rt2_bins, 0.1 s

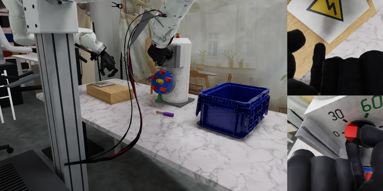R 562 -36 268, 95 -12 -29, 5 -86 51, 12, tips -8 -148 192, 0 -158 184, -30 -138 94, -13 -136 83, 2 -128 80. L 450 346 136, -36 5 -93, 93 -12 -36, 23, tips -32 151 185, -21 171 180, -29 139 86, -18 136 76, 1 130 70. Camera -291 -662 371, 70 65 -29, 68 -73 0

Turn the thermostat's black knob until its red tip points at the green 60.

0 128 128 128 151 129 128 255 128 128 128 128 128 128 128 128 128 128 128 128 128 128 128 128 127 128 128 127 126 196 128 128 128 128 128 128 128 128 128 128 128 128 128 128 128
